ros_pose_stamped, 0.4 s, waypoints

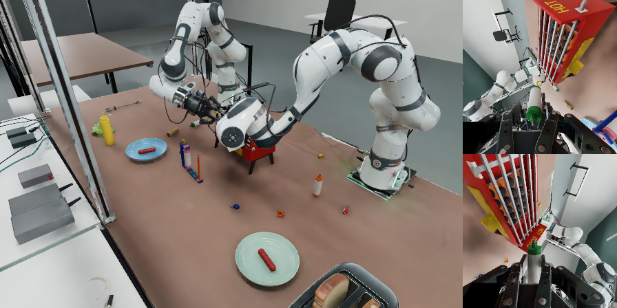R 427 -11 240, -52 79 -33, -51 3 86, 27. L 456 32 258, -52 -80 -29, 47 1 -88, 48. Camera 1126 908 806, -53 -65 -55, -78 63 0
right_pose: {position: {x: 0.4271, y: -0.0109, z: 0.2402}, orientation: {x: 0.394, y: -0.715, z: -0.576, w: 0.046}}
right_gripper: {position: 0.0274}
left_pose: {position: {x: 0.4562, y: 0.0316, z: 0.2577}, orientation: {x: -0.378, y: -0.710, z: 0.592, w: 0.054}}
left_gripper: {position: 0.0481}

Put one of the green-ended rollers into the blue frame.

right_pose: {position: {x: 0.4272, y: -0.0110, z: 0.2405}, orientation: {x: 0.394, y: -0.714, z: -0.576, w: 0.046}}
right_gripper: {position: 0.0011}
left_pose: {position: {x: 0.4520, y: 0.0242, z: 0.2530}, orientation: {x: -0.378, y: -0.712, z: 0.590, w: 0.052}}
left_gripper: {position: 0.0479}
